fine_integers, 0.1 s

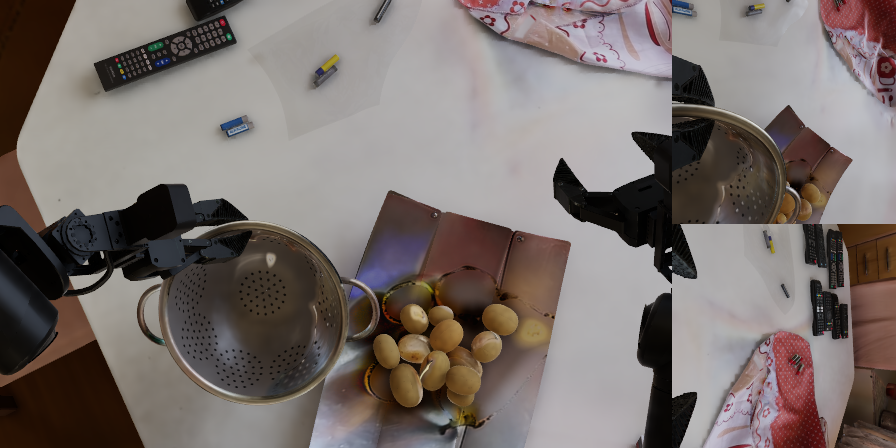R 486 -345 210, 78 20 -59, 25 -97 0, 95. L 421 98 209, 18 -67 -72, -98 -19 -7, 11. Camera 190 6 1210, 22 -2 -98, -10 -99 0
48583,-34466,21011,-26861,-3388,-13602,9460,42058,9822,20890,19630,-16720,8493,1118

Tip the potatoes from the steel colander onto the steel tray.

48583,-34467,21011,-26861,-3388,-13602,9460,43350,11282,20378,20038,-16248,7629,0
